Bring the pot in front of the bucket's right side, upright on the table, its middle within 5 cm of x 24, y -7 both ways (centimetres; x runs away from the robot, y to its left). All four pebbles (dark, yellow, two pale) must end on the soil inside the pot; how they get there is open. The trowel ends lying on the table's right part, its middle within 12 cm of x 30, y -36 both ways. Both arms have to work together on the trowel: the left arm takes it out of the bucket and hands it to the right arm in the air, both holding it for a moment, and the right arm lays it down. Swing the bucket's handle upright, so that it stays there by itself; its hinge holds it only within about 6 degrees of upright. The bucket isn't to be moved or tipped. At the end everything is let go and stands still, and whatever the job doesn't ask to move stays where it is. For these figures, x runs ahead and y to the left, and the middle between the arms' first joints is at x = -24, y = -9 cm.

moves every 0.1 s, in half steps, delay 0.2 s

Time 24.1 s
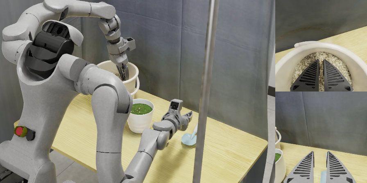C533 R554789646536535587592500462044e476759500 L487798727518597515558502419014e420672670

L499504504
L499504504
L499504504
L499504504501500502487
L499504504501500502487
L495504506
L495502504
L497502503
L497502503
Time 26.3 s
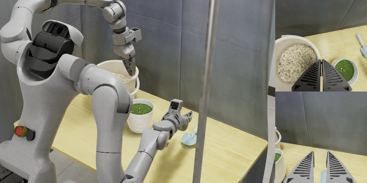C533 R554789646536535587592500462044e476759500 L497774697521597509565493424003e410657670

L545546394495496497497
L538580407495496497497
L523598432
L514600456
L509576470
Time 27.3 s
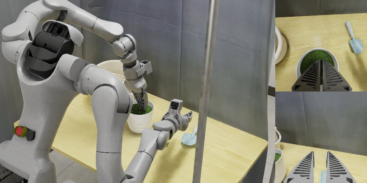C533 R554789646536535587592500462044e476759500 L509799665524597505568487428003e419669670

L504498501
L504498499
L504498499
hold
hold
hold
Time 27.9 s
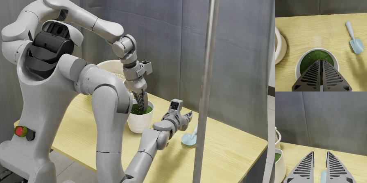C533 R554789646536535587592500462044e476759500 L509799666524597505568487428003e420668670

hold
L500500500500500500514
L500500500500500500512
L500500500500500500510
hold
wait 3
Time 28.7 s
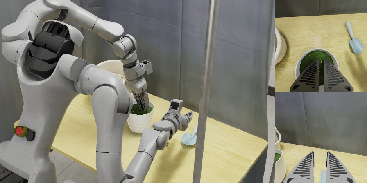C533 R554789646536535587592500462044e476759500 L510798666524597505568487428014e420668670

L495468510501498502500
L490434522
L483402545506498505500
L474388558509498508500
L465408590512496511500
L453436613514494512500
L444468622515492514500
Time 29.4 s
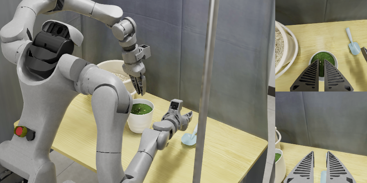C533 R554789646536535587592500462044e476759500 L505780675519598508571492430014e416657668

L442488625515492516500e521480485
L441498627515492516500e533488484
L451490624517492514500
L446498624515492516500
L442506623514492519500
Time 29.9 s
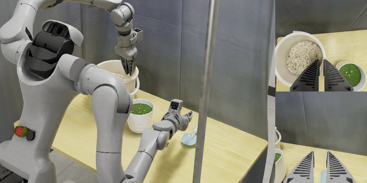C533 R554789646536535587592500462044e476759500 L491774706506598521576510435014e419653665

L452540595514494517500
L466568565513494515500
L480592531508496512500e553564490
L492604513507496510500e553568488
L497578505504500507500
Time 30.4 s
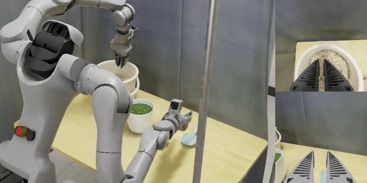C533 R554789646536535587592500462044e476759500 L480781730491594533578527443014e430662664

L494552506
L492530509
L491522505
L492512502
L494506500
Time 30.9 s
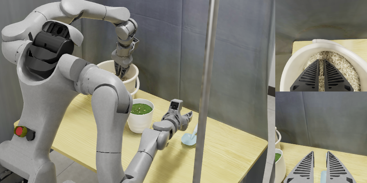C533 R554789646536535587592500462044e476759500 L480795733488593535577531445015e437672662

L494504500
L494504500
L494504500
L494504500
L496504499
L496504499
L496502499
L496502499
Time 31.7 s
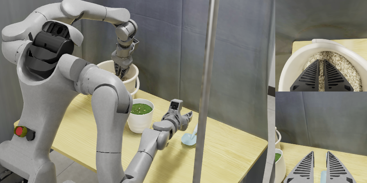C533 R554789646536535587592500462044e476759500 L480796733488593535577531444015e437673661

L496502499500500500486
L496502499500500500486
hold
hold
L503474491
L505448484
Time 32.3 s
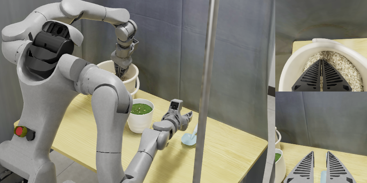C533 R554789646536535587592500462044e476759500 L479796733488593535577531444003e436672662

L508410487496502493498
L511384488492504488498
L518402457490504487498
L529432420487506485498
L538464392486508483498
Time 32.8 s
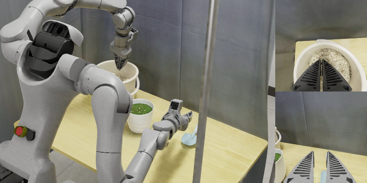C533 R554789646536535587592500462044e476759500 L480782729491594532577527442003e430662663

L540482381488508481498
L540490372486508481498
L542492372486506481498e463466495
L544500371486506481498e474474496
L544502373486508481498
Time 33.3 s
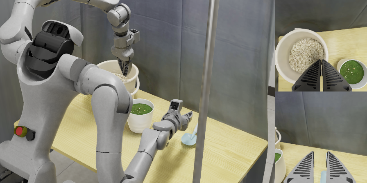C533 R554789646536535587592500462044e476759500 L489775698508598519574507433003e415649665

L538540388487506485498
L532574402488506487498
L520594429491504492498
L510598453494502495498
L507576469e510562520
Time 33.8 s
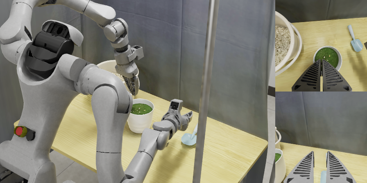C533 R554789646536535587592500462044e476759500 L499782671521597508570490429003e412650666

L503552476e503550516
L498528488
L499508498
L503498503
L503498503
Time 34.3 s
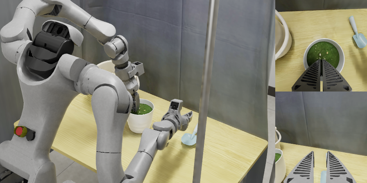C533 R554789646536535587592500462044e476759500 L500799664523597505569487428003e415662670

L503498503
L503498503
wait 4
L500500500499500498514
L500500500499500498510
L501500496498500501507
hold
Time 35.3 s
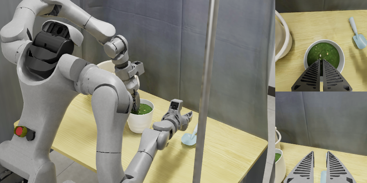C533 R554789646536535587592500462044e476759500 L500798664524597505569487429009e415662670

hold
hold
L492468509
L488434521501500502500
L479400546506500505500
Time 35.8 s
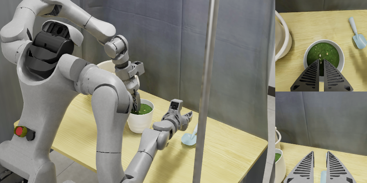C533 R554789646536535587592500462044e476759500 L500798664523597504569487429012e415661669

L470386559507500508500
L459404590510498512500
L446432611512498513500
L437466620512496517500
L434486623512496519500
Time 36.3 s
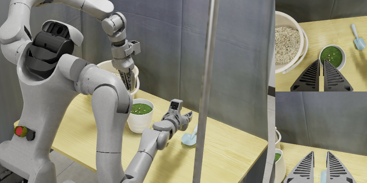C533 R554789646536535587592500462044e476759500 L493778675517598507569493428012e409650667

L433494621512496519500
L431498622512498519500
L429500623512498519500e542508493
L430502618510498520500e550516493
L445514605512498519500
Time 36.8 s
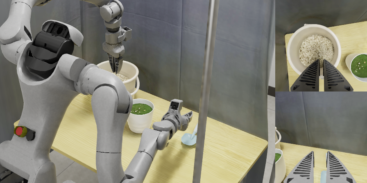C533 R554789646536535587592500462044e476759500 L474774709499598518571514431012e412650666

L448544589510498520500
L465574555507498517500
L481594525506498513500
L489576512504500507500
L492550509
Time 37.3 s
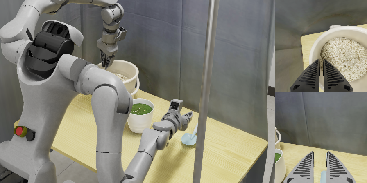C533 R554789646536535587592500462044e476759500 L462783731484595527569530434012e425660665

L493526511
L494518508
L498508507
L498502507
L498502507
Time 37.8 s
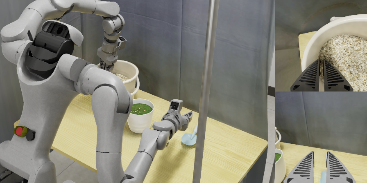C533 R554789646536535587592500462044e476759500 L461793732482595527568532434012e428667666

L498502507
L498502507
L498502507
L498502507
L498502507
L498502507503500501488
L498502507503500501488
L495500510
L495498510
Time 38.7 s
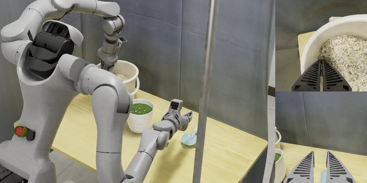C533 R554789646536535587592500462044e476759500 L461794731483595527568531434003e428667666

L495498510
L494498508
L494498508
L499474503
L503450497500500500498
L512420486496500493498
L517400480495502489498
L534416454495502485498
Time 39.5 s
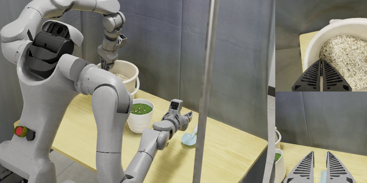C533 R554789646536535587592500462044e476759500 L462788730483595527569531434003e426663666

L550442426493502483498
L563470407492502481498
L568486401492502481498
L569492397493502483498e484464488
L570494396493502483498e491468486
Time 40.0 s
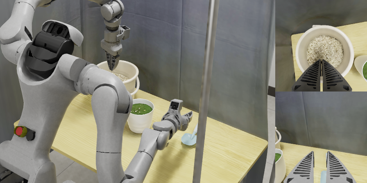C533 R554789646536535587592500462044e476759500 L473774711497598519571516431003e416650665

L574492393493502483498
L571494392492502481498
L568506395493502483498
L569516393491502484498
L560550404491502486498
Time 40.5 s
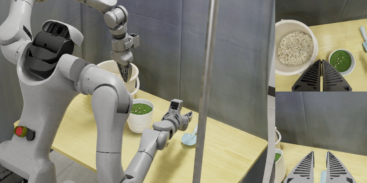C533 R554789646536535587592500462044e476759500 L491774684512599512571500429003e414645663

L548582418493502490498
L532594442496502493498e523572526
L522592456496502495498e518578526
L506576471
L508550479
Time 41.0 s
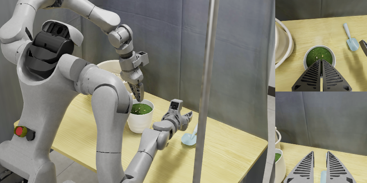C533 R554789646536535587592500462044e476759500 L505786665523597506569488428003e418652665

L508522493
L504508501e497512505
L504502505e493508504
L497502505
L498500507
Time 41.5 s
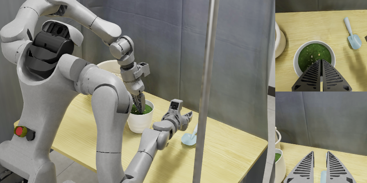C533 R554789646536535587592500462044e476759500 L506797660523597504568486428003e421661667

L500500506
L499500504
hold
hold
hold
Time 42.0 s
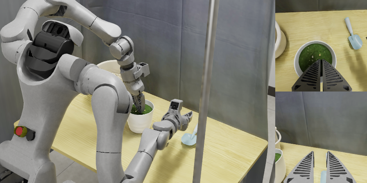C533 R554789646536535587592500462044e476759500 L506798660523597504569487429003e421662668

hold
R500500500500500500460 L500500500499500498530
R500500500500500500460 L500500500499500498530
R500500500500500500476 L501500497499500498520
hold
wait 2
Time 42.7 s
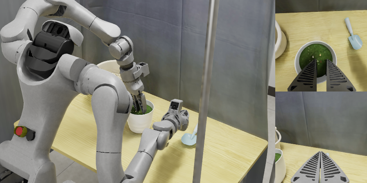C533 R554789646536535587592500462000e476759500 L506798661524597505569487428031e420661668

hold
L494466500
L488432502
R468492499 L500396519502502499500
R437486501 L513378534506504498500
R403482499 L530374549508506498500
R386478496500498500500 L539378557508506498500e496456480
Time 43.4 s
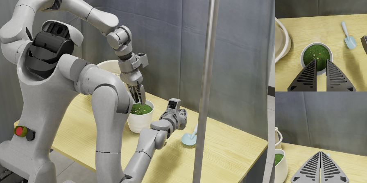C533 R550787646536534587592500462000e474758499 L505783662524597505568487428031e416654667

R378478498 L539388557510506497500e506462479
R379480500 L534400550508506498500
R384484517 L528422535506506498500
R389492533498498501500 L518446524
R398500557 L507474510
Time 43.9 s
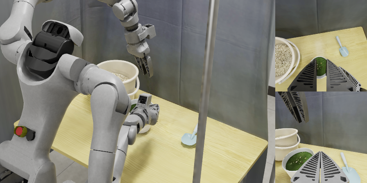C533 R522781647535534587593500463000e463752492 L513758674527596509564489424031e415644662

R407506573 L503490501e510482484
R412506582 L501498496e508480485
R415506585 L506490498
R413506586502500499500 L504494499
R412506586
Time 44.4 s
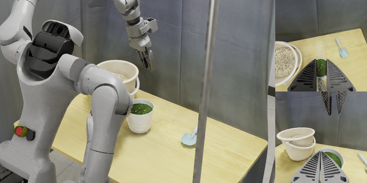C533 R492783662534535587593500464000e454754503 L515751677527596510562491422031e417640659

R431522582e469498575
R448540577503498501500e480500571
R475552556 Le505488490
R498556540 Le505488490
R508546527 L504494499
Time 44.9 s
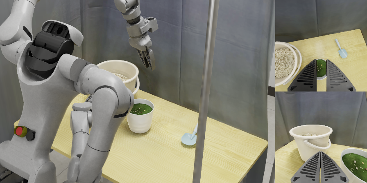C533 R473792681532536588594500466000e448755520 L515751677527596510563490423031e418639658

R508532519
R507514510
R504500507e513506507
R504494505e509506503
R499494504
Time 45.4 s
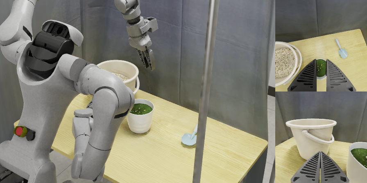C533 R473802685532535588594500466000e450756525 L516751677527596510562491423031e418638657

R499496503
R499496503
R499496503
hold
hold
hold
